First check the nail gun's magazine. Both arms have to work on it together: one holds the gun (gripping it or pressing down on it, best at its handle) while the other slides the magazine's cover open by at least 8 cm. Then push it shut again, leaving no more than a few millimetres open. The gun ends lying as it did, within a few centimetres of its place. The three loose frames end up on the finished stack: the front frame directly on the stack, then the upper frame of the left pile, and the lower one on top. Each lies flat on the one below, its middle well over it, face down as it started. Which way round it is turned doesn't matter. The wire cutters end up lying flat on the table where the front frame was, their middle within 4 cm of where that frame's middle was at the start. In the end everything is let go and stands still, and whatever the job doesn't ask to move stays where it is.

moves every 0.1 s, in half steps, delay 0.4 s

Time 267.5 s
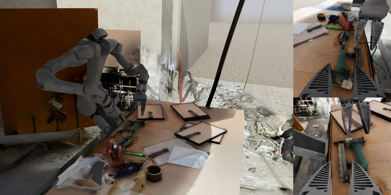C520 R455693667527577558590500457060e348610625 L482689684484569429402500521068e470630823

Re503484490 L501502491
R494502502 L502500493
hold
hold
hold
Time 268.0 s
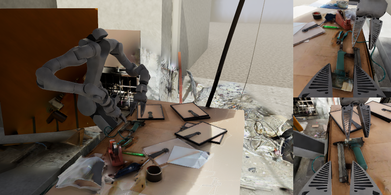C520 R455693666528577558590500456060e348609624 L481690682481570431403499526068e475630820

hold
hold
hold
hold
R506506515502502499487 L496520482502502499500
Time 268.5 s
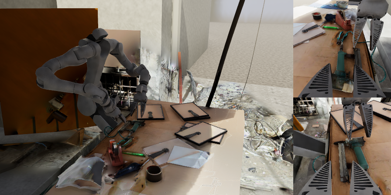C520 R454693666527577558590501456060e348608623 L481690681481570431403500526068e475630818

R511512530502502499487 L493538462
R510516539501500502481 L499542451
R513514536499500503487 L501542451497500497500
R508510521500500500495 L501524468
R508510523500500500487 L501518480
R512514532500500500487 L501526485
R508508521498500501494e509518501 L500518489
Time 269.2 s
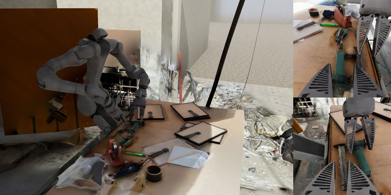C520 R457695672528576558590501456035e350608622 L479698675480571433404500527068e477634813

R508508516498500501490e507522506 L499514492
R511508519500502500489 L499518492
R514508516 L499520492
R506506511 L500512496
R505508507500500500496 L499504498500500500472
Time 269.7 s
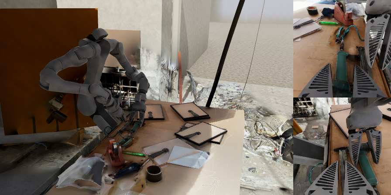C520 R458698679528576558590501456015e353609620 L479704670481571432404500528068e476636809

R501512508e502520510 L499502498500500500472
R504510505e500524513 L500500500500500500491
R507506502 L500500500
R503508501 L500500500500500500481
R500512500 L500500500500500500481
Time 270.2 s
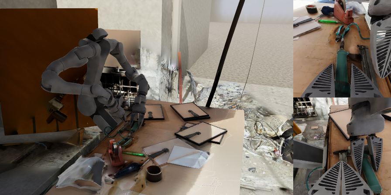C520 R460699683528576558590501455000e355612620 L479707669481571432404500528043e476637808

R502514499 L500500500500500500486
R502510499e499514509 L500500500500500500486
R501504497e497512510 L500500500500500500486
hold
R499504498
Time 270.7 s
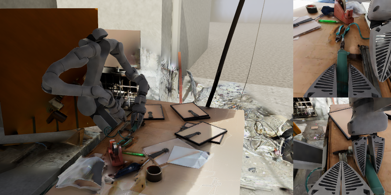C520 R460701684528576558589501455000e355614622 L479707669481571432404501528034e476637808

R499504498
R497504499
R497504499
hold
hold
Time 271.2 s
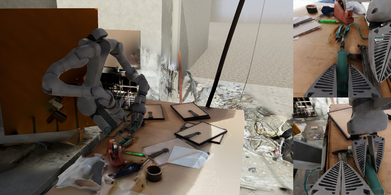C520 R461702684529576558589501455000e355616623 L479707669481571432404501528034e476637808

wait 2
R497502491
R494508483
R495510481
R494508479
R490508467
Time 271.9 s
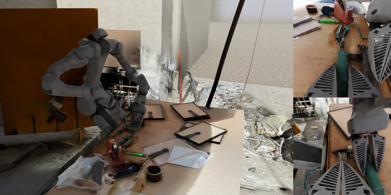C520 R460703683528576558589501455000e354616623 L479707669481571432404501528034e476637808

R486508461
R483508453
R481508449
R481508447
R481506447
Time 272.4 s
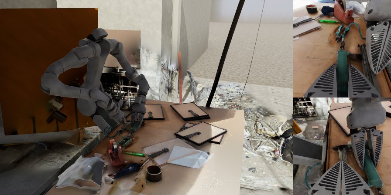C520 R459703679528576559590501456000e353615624 L479707669481571432404501528034e476637808

R482506451
R485506459
R488506466
R494506477
R494504479
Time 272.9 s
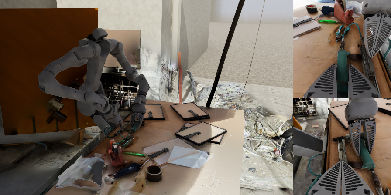C520 R454704667528576559590501456000e349614626 L479707669481571432404501528034e476637808

R491504476
R492504477
R493504481e501484491
R494504483e502482489
R494504485
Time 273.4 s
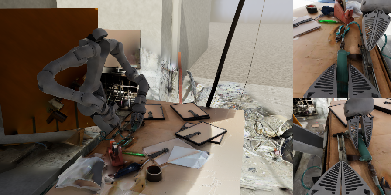C520 R452704662528576559590501456000e348613626 L479707669481571432404501528034e476637808

R494504485
R494504485
R496504489
R497502492
R497502492
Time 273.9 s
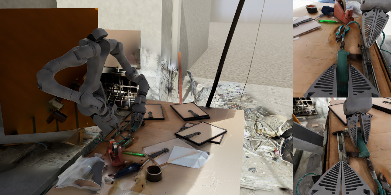C520 R451704659528576559589501455000e348611625 L479707669481571432404501528034e476637808

R497502492
R500500500
hold
hold
hold
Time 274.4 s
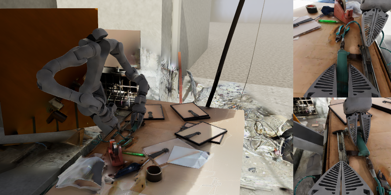C520 R451704658528576559590501455000e347611625 L479707669481571432404501528034e476637808

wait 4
R501502502
R502502506
R508502521
R513504536
R514502538
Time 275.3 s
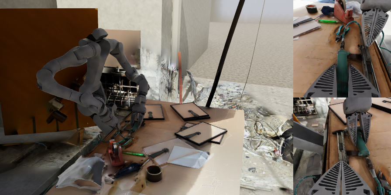C520 R451704658528576558589501455000e348611625 L479707669481571432404501528034e476637808

R512502534
R513500536
R513500536
R513500536
R513500536
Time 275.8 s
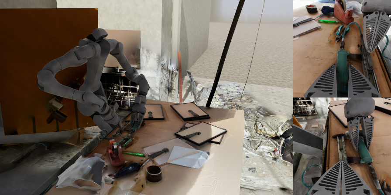C520 R454704665529576559589501455000e349611625 L479707669481571432404501528034e476637808

R508500523
R506500517
R508500521
R507500519
R506500515e504514505
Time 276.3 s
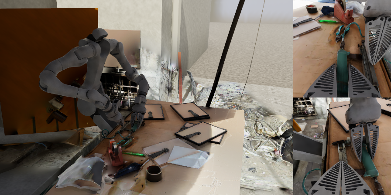C520 R457704674529576558589501455000e351612623 L479707669481571432404501528034e476637808

R503500509e499516509
R503500508
R503500508
R503500508
R503500508
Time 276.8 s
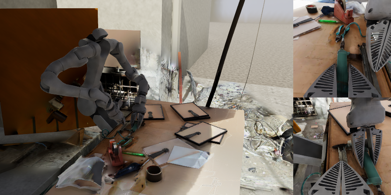C520 R458703678528576558589501455000e353613622 L479707669481571432404501528034e476637808

R503500508
R502502506
R502502506
R502500506e500510506
Re498510507
